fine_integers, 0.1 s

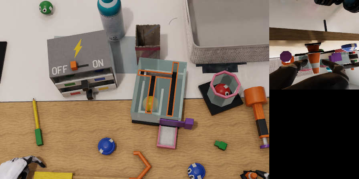R 311 -232 36, 77 42 -47, -42 90 11, 29, tips -17 94 167, -16 146 178, -33 104 137, -39 104 115, -53 104 115. L 306 298 19, -2 -82 -58, 100 -2 0, 42, tips 42 102 150, 42 168 146, 50 117 107, 63 116 91, 86 113 82. Camera 192 -1 876, 38 6 -92, 2 -100 -6
31102,-23167,3587,-3829,20505,3845,2895,-1657,9373,16742,-1578,14622,17758,-3338,10434,13670,-3887,10403,11510,-5341,10407,11474,30578,29808,1866,16662,16354,-8653,4207,4154,10188,14950,4193,16835,14590,5007,11674,10654,6269,11590,9127,8564,11350,8203

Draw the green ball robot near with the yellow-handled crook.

31107,-23167,3596,-3833,20515,3843,3574,-1653,9413,16730,-1574,14534,17746,-3338,10434,13670,-3887,10403,11510,-5341,10407,11474,30679,29442,1432,16609,16328,-8706,4012,4154,10178,14953,4194,16841,14590,5008,11674,10655,6269,11590,9126,8564,11350,8203
